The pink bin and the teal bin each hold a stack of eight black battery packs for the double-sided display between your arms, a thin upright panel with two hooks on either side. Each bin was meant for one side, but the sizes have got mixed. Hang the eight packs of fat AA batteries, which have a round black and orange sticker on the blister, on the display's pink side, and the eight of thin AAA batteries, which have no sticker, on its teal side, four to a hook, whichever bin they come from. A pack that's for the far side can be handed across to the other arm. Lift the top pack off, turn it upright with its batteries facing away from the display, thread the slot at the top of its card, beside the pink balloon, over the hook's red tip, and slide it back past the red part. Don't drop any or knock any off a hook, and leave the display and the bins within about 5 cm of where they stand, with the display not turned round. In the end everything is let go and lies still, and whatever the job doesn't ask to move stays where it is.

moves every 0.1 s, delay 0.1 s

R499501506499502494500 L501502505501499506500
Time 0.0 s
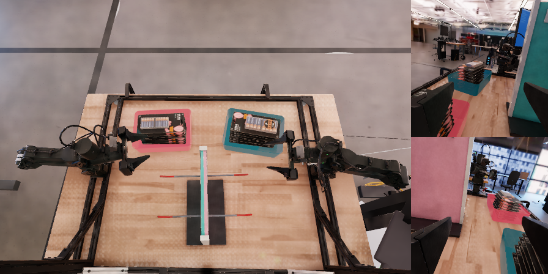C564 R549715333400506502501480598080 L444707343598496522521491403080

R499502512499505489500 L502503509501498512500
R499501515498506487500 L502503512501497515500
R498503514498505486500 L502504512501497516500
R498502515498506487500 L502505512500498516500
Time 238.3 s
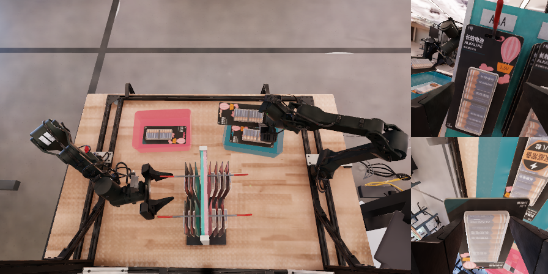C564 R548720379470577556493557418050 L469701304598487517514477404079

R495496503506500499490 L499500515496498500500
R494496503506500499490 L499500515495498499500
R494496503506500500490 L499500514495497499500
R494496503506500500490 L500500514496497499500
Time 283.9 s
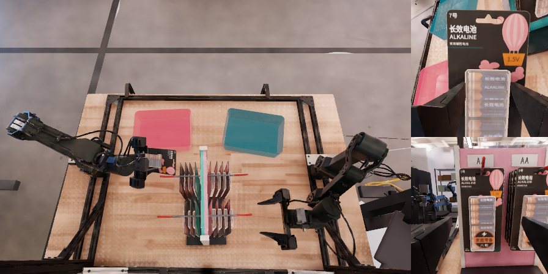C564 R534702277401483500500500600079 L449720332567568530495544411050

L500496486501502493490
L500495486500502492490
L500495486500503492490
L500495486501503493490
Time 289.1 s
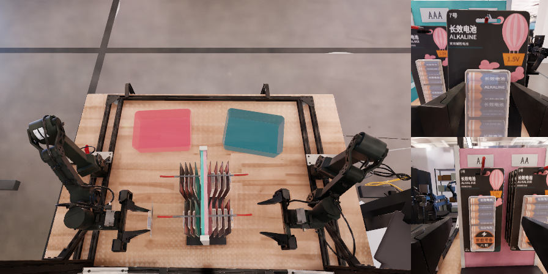C564 R534702277401483500500500600079 L453701277600500501501502400050

L503499500
hold
hold
hold
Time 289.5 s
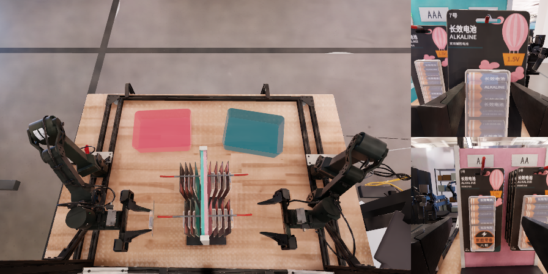C564 R534702277401483500500500600079 L454702278600500501501502400050

L502499499
L504498500
L505498500
L505498500
L505499500
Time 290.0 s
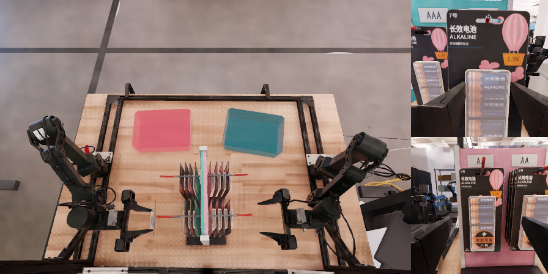C564 R534702277401483500500500600079 L455701278600500501501501400050

L506500500
L506501500
L506501500
L505502500
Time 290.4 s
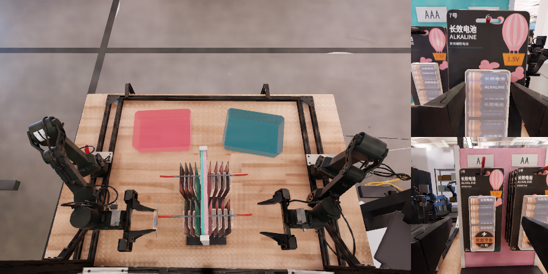C564 R534702277401483500500500600079 L458701278600500501501501400050

L505502499
L505502499
L506502500
L507502500
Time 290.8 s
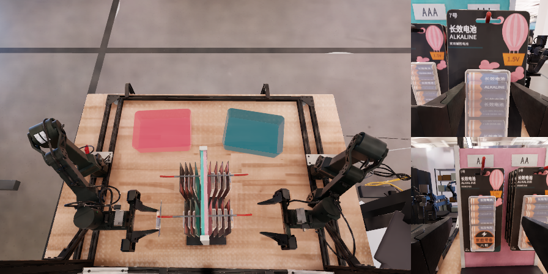C564 R534702277401483500500500600079 L460702278600500501501501400050

L507502500
L510502500500500498490
L512501500500500495490
L508500500500501496490
